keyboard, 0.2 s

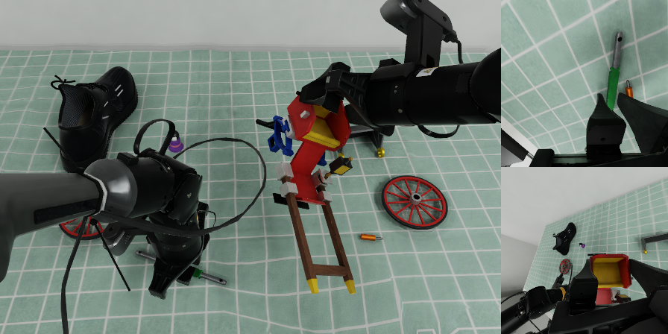R 106 345 390, -57 59 57, 79 58 19, 72. L -94 564 261, 0 100 0, 34 0 94, 26. Camera 577, 0 77 63, 100 -1 0

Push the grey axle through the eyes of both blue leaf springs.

R> x40 L> d1 x4
